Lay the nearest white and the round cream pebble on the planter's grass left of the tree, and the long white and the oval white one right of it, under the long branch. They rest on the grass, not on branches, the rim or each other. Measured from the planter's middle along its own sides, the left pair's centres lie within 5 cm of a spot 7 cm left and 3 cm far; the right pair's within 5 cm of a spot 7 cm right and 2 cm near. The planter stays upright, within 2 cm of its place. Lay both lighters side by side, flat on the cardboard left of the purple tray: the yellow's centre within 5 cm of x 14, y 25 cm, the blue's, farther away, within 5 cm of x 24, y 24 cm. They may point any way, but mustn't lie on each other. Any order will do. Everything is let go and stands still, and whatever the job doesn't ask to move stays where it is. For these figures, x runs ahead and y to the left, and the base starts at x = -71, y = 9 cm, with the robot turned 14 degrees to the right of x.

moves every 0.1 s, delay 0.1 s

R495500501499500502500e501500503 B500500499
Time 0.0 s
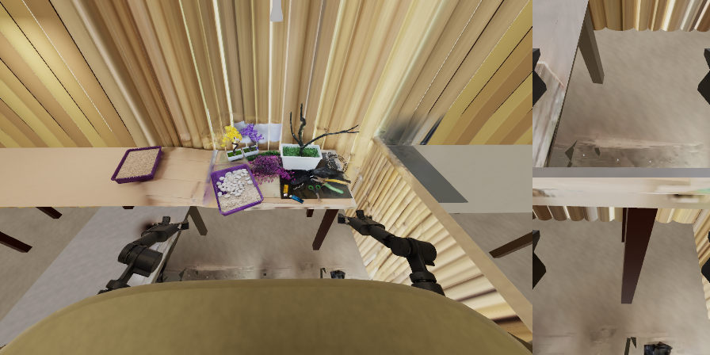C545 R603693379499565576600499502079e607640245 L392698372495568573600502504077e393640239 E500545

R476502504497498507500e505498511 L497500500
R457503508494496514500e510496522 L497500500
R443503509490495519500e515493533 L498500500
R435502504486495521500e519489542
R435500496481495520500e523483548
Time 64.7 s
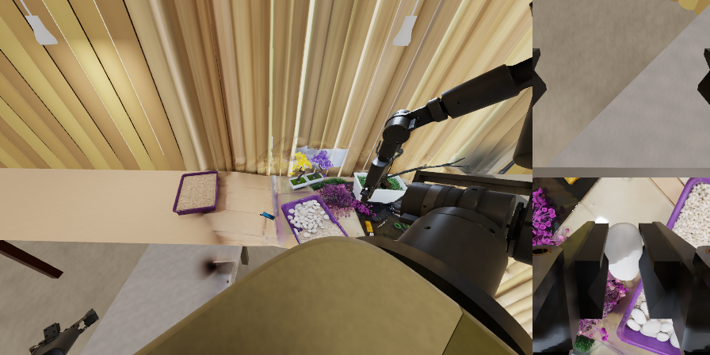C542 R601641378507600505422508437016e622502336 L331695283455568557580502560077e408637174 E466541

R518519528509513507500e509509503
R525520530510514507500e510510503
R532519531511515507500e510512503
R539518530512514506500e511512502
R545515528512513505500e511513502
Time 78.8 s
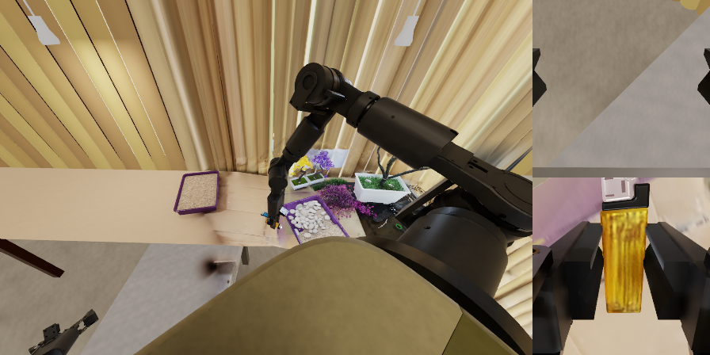C541 R506680371500600500452500412022e534529358 L331695283455568557580502561077e408637174 E466541

R500509499
R500509500
R500512500
R500514499
R500509500
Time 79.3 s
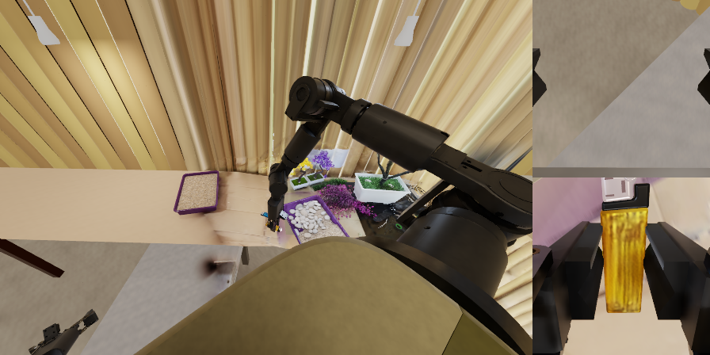C541 R506686371500600500452500412022e532534359 L331695283455568557580502561077e408637174 E466541

R500509500
R500513500
R500512499
R500507499
R500504500
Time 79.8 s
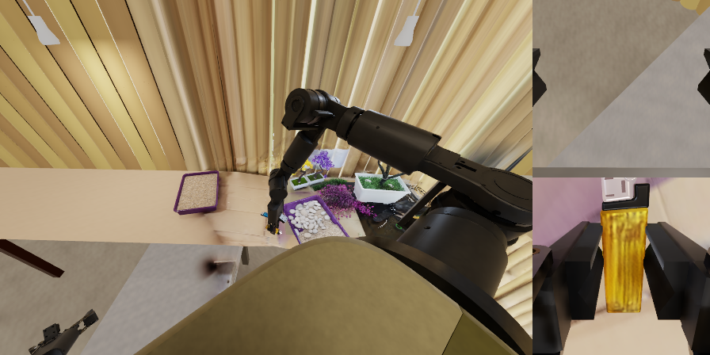C541 R506691371500600500452500412022e531539359 L331695283455568557580502561077e408637174 E466541

R500504500
R500504500
R500502500500500500514e504502503
R500500500500500500512e504501503
R500499500500500500510
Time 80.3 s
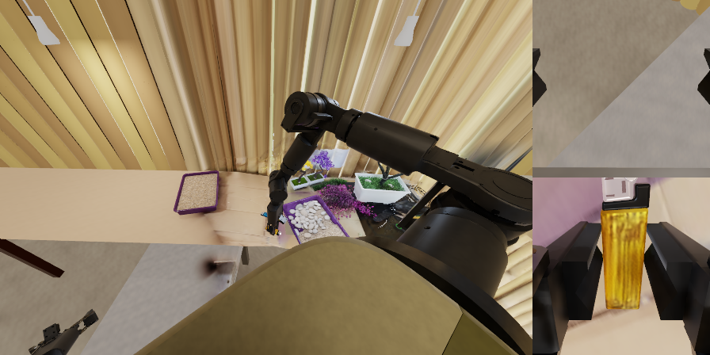C541 R506692371500600501452500412031e531540359 L331695283455568557580502561077e408637174 E466541

hold
hold
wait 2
R500496500
R500492500
R502472501
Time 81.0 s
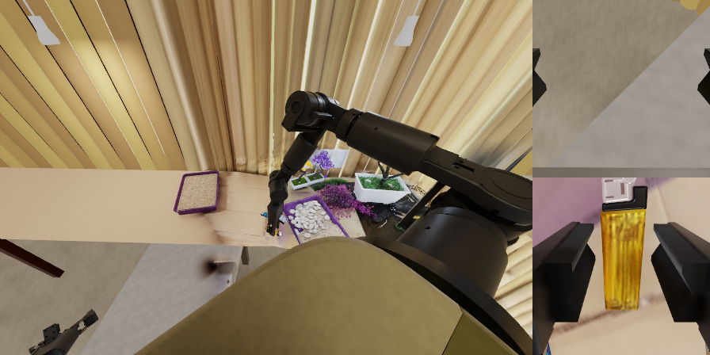C541 R506691371500600500452500412032e533536359 L331695283455568557580502561077e408637174 E466541

R504454502
R507447504500500501513
R510447504500500501513
R506469503500501500510
R501491502
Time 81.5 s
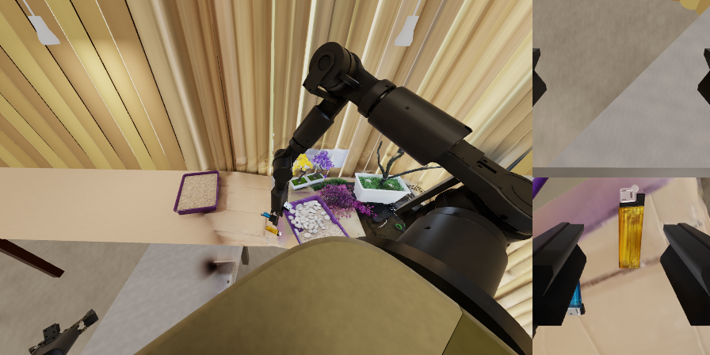C541 R509668373499600500452500412044e541521359 L331695283455568557580502560077e408637174 E466541

hold
hold
hold
R501500500500499500500e500500500
R504502499499496500500e502501502
R508504498498492499500e505504504
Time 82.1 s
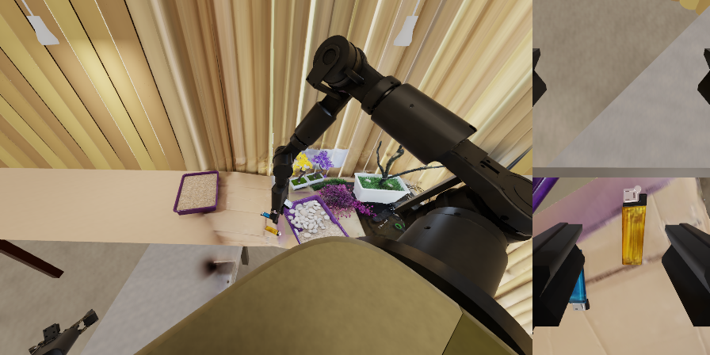C541 R510668372500600500455499411044e543520359 L331695283455568557580502561077e408637174 E466541

R513506498498490498500e508506507
R517507498497487498500e510508508
R519508497496484497500e512509509
R522509496495483497500e513511510
R524509495494481498500e514511510
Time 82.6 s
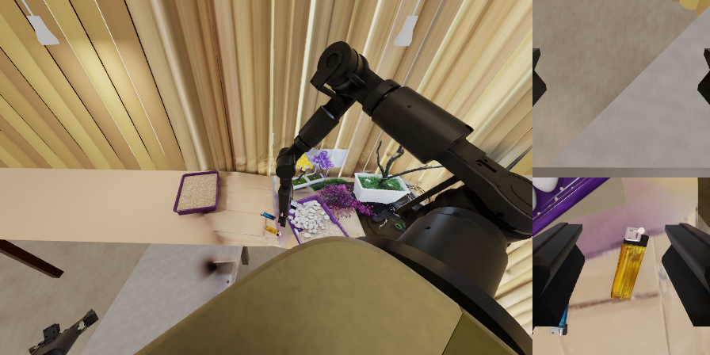C541 R519672370505600494481495402044e548524363 L331695283455568557580502561077e408637174 E466541

R526509495494481498500e515512510
R526509494493481498500e516513510
R527509494493481498500e516513509
R526508493493482499500e516512508
R525507493493483500500e515511507
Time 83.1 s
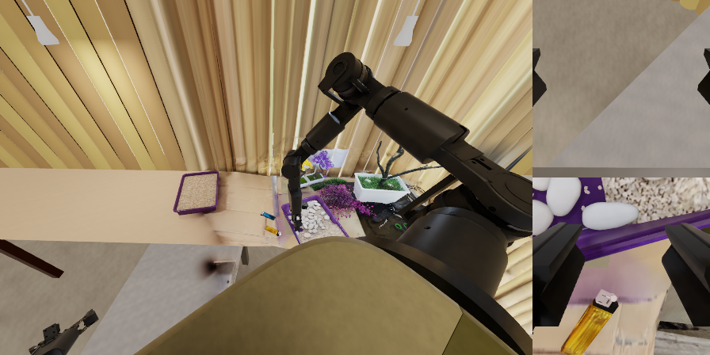C541 R533677368512598485517483403044e555531367 L331695283455568557580502561077e408637174 E466541

R523506494493485500500e514510506
R520505495494487500500e512510505
R516504495495490500500e510508504
R512503496496492500500e507506503
R508502498498495500500e504503501
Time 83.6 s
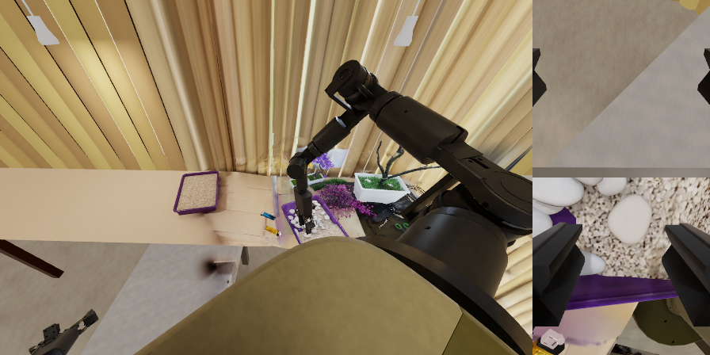C541 R542679365516596478539474412044e561535370 L331695283455568557580502561077e408637174 E466541

R503500499e501501500
hold
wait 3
R501506499
R502512497
R502509497
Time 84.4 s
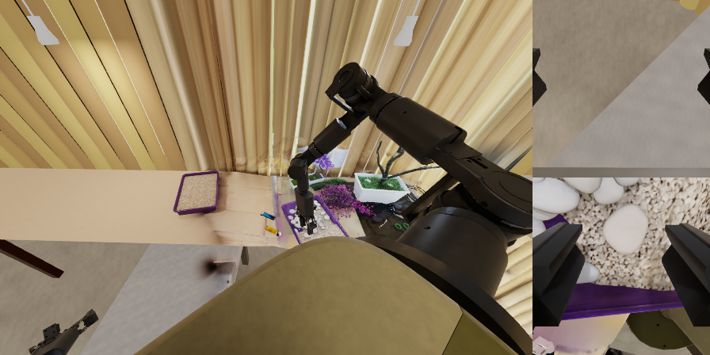C541 R543681364517596478540473412044e561537370 L331695283455568557580502561077e408637174 E466541

R502509497
R501512497
R502510497
R502508498
R501508498
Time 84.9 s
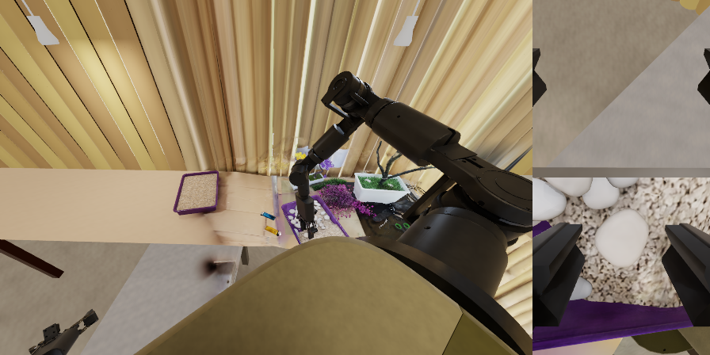C541 R544686363517596478540473412044e560540371 L331695283455568557580502561077e408637174 E466541

R501508498
R501506498
R501505499
R501504499
R500501500500500500495
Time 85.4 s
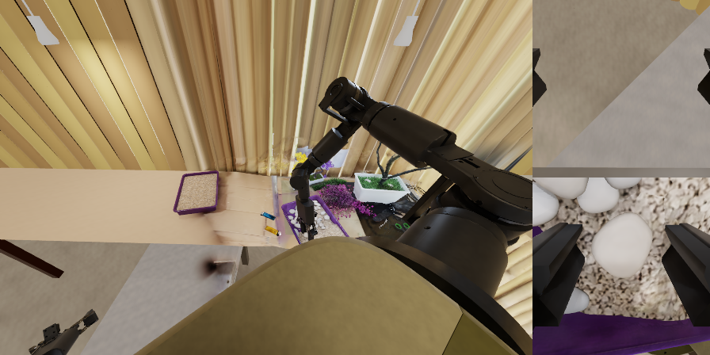C541 R545689362517596478540473412044e559542371 L331695283455568557580502561077e408637174 E466541

R499498500500500500495
R500498500500500500495
R500499500500500500492
R500500501500500500495
R500500501500500500492
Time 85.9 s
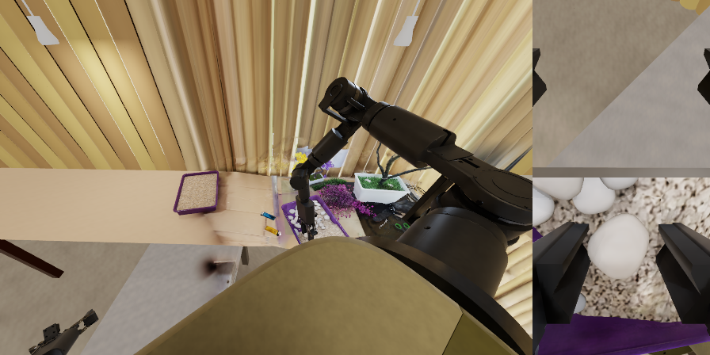C541 R545689362517596477540472413033e559542371 L331695283455568557580502561077e408637174 E466541

R499500501500500500492
R499500501500500500495
R499501502500500500492
R502501502501500500492
R501498501500500500495
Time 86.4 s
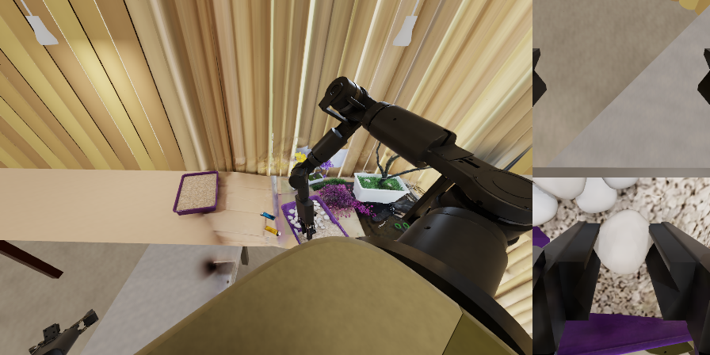C541 R544689363517596478539473412024e559542371 L331695283455568557580502561077e408637174 E466541

R500499501500499500492
R500500500500500500495
R500500500500500500495
R500496500500500500506
R500492500
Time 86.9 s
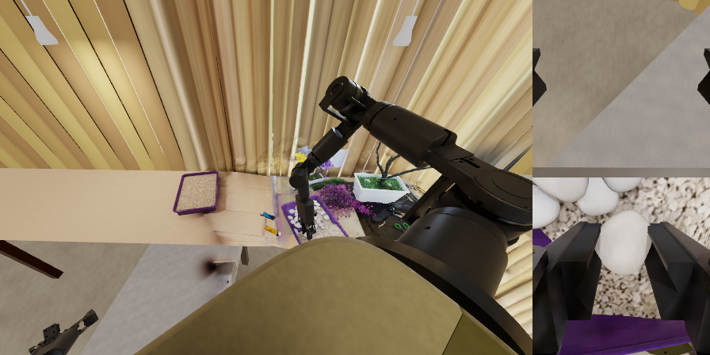C541 R545688362517596478540473412024e560539370 L331695283455568557580502561077e408637174 E466541

R503474500502500501500
R505457500505500501500
R510451502508499502500
R514452503510498503500
R519454502511498503500
